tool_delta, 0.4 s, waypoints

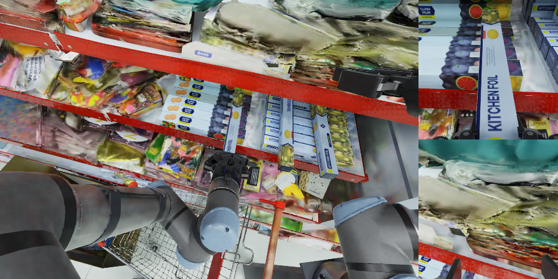R 272 225 275, -11 53 84, 99 3 11, 87. L 95 598 287, 17 57 81, 98 0 -21, 38. Camera 1675, 5 86 51, 100 -5 0

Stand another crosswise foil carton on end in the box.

L503500493501500500462
